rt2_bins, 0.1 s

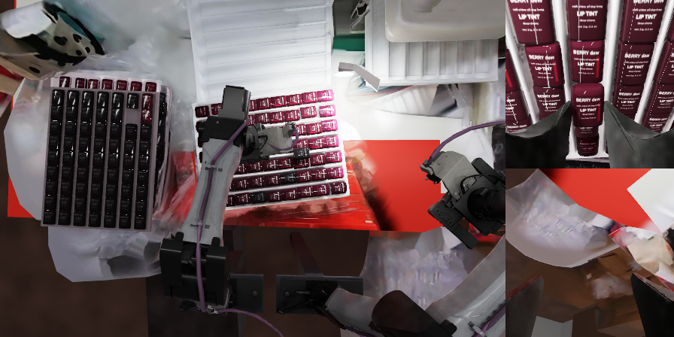R 229 -395 281, -2 1 -100, 73 -68 -2, 87. L 371 77 134, -3 -22 -97, -99 -12 6, 30. Camera 295 -2 939, 4 6 -100, 0 -100 -6

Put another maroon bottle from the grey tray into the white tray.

0 128 128 128 128 128 128 0 128 128 130 128 126 128 183
